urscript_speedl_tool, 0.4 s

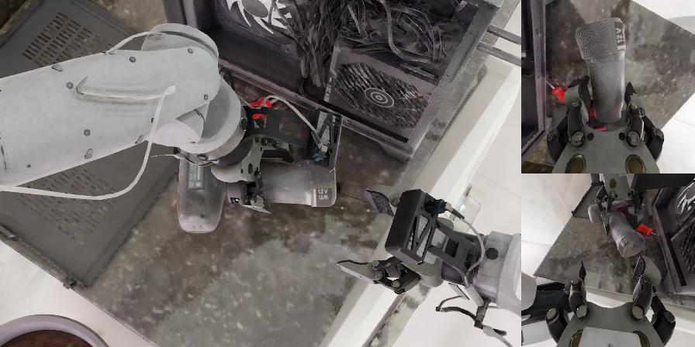R 112 758 203, -86 36 35, 38 0 93, 87. L 9 789 273, 39 92 -8, -18 -1 -98, 57. Camera 861, 0 94 34, 100 0 0

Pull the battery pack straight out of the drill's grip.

speedl(in_tool([0.026, -0.002, 0.110, 0.03, 0.01, 0.00]), a=5) # right
rq_move(72) # right
speedl(in_tool([-0.079, -0.001, -0.037, -0.06, 0.01, 0.14]), a=5) # left
rq_move(221) # left
